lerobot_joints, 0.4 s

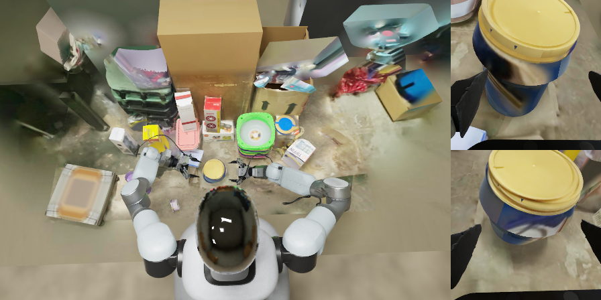R joints -15 50 -66 72 22 20 -15, 422 -5 157, 21 81 -54, 95 -4 30, 91. L joints 15 -61 42 -25 -39 -31 79, 440 157 152, -14 -84 -53, -99 8 14, 92. Camera 10 -2 1609, 35 1 -94, -3 -100 -2
{"right_j1.pos": -15.0, "right_j2.pos": 50.2, "right_j3.pos": -65.9, "right_j4.pos": 72.3, "right_j5.pos": 22.2, "right_j6.pos": 19.8, "right_j7.pos": -15.0, "right_grip.pos": 99, "left_j1.pos": 15.1, "left_j2.pos": -61.4, "left_j3.pos": 41.8, "left_j4.pos": -25.0, "left_j5.pos": -38.9, "left_j6.pos": -30.7, "left_j7.pos": 79.4, "left_grip.pos": 100}

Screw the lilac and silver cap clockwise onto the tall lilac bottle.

{"right_j1.pos": -15.0, "right_j2.pos": 50.2, "right_j3.pos": -65.9, "right_j4.pos": 72.4, "right_j5.pos": 22.2, "right_j6.pos": 19.8, "right_j7.pos": -14.9, "right_grip.pos": 100, "left_j1.pos": 18.2, "left_j2.pos": -44.9, "left_j3.pos": 45.6, "left_j4.pos": -55.0, "left_j5.pos": -30.8, "left_j6.pos": -14.3, "left_j7.pos": 61.6, "left_grip.pos": 100}
